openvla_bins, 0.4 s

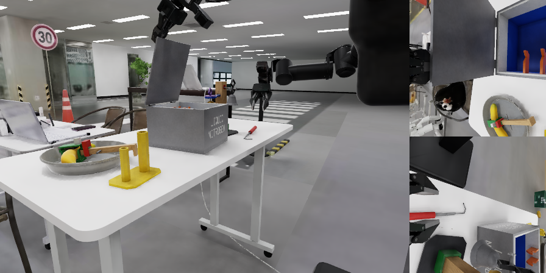R 242 -135 1106, -28 82 -50, -92 -9 37, 40. L -159 -327 812, -60 67 45, -43 21 -88, 0. Camera 240, 0 -97 -23

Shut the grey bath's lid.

133 107 119 128 128 128 96 178 163 111 120 132 112 0
